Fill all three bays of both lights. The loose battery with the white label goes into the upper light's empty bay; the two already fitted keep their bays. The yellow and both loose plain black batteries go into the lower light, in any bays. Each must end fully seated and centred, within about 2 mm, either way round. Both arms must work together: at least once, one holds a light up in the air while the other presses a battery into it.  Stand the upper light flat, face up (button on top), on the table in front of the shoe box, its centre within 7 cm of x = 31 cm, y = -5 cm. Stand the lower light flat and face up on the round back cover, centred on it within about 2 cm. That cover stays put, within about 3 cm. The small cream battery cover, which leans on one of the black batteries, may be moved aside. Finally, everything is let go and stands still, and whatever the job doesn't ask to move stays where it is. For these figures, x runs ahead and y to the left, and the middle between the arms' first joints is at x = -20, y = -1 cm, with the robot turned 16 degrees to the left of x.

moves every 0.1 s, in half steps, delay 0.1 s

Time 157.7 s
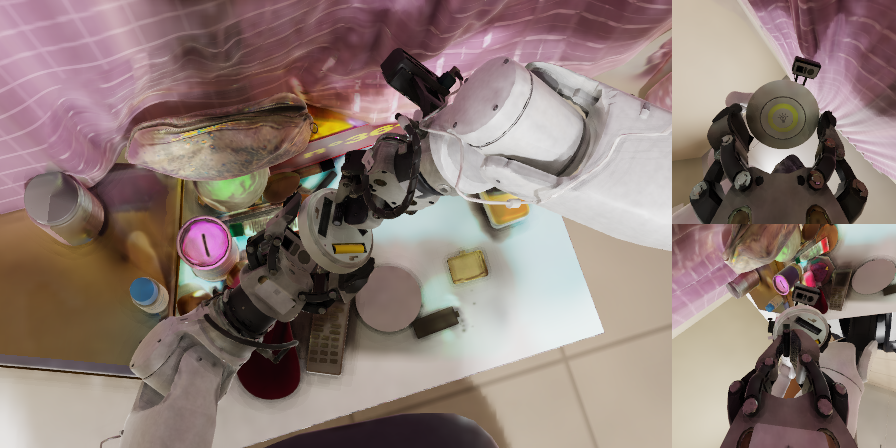C578 R500749310442581496577554467009e608695278 L501755305571456556429458557093e443764195

hold
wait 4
R494508498
R488518497499502504492
R487518493
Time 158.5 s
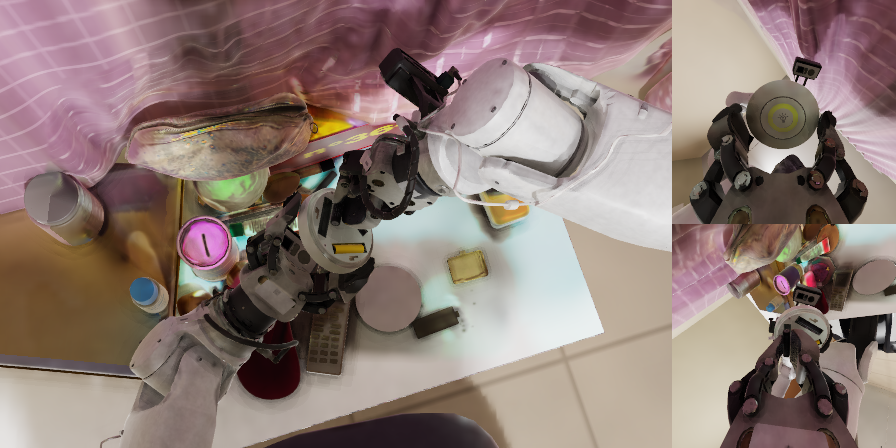C578 R499750310441580497576555467009e607694278 L501755305571456556429458557093e443764195

R492516492e493476502
R495508497e491464504
R499504502
R499500502501500498514
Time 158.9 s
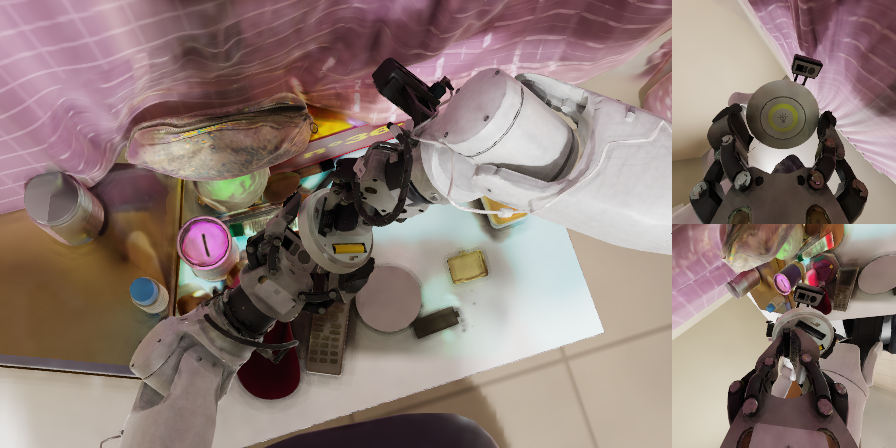C578 R497752309440580496576555466009e606692278 L501755305571456556429458557093e443764195

R500500500500500500505
hold
hold
hold
